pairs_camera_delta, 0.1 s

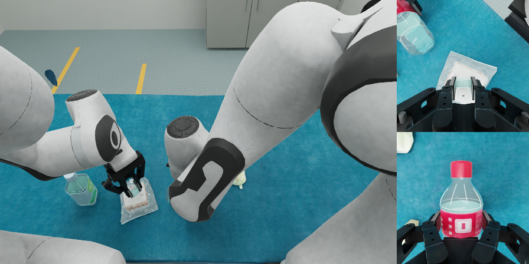R -25 197 774, 2 64 77, -13 77 -63, 58. L -195 171 754, 19 77 61, -73 53 -44, 23. Camera 772, -1 -63 -77

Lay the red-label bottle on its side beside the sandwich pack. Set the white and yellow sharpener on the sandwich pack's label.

R: position x=+0 y=+8 z=+10 rotation rx=+0.2 ry=+0.2 rz=+0.6 grip=-40 | L: position x=-2 y=+5 z=+6 rotation rx=+1.0 ry=+1.0 rz=+0.4 grip=-22
